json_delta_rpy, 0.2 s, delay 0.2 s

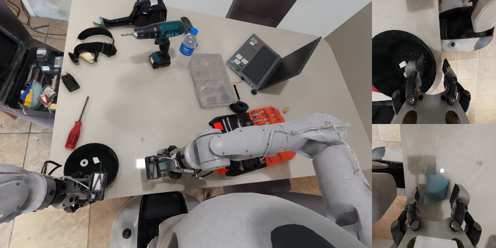R 228 86 36, -6 41 -91, 99 11 -1, 80. L 158 311 57, -4 -53 -85, -100 7 1, 44. Camera 162 191 705, 31 -28 -91, -8 -96 27

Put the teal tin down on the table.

{"right": {"position": {"x": 1.0, "y": 0.5, "z": 24.7}, "rotation": {"roll": 0.1, "pitch": -0.2, "yaw": 0.0}}, "left": {"position": {"x": 1.3, "y": 0.2, "z": 23.5}, "rotation": {"roll": 0.1, "pitch": -0.1, "yaw": 0.0}, "grip": 0.38}}
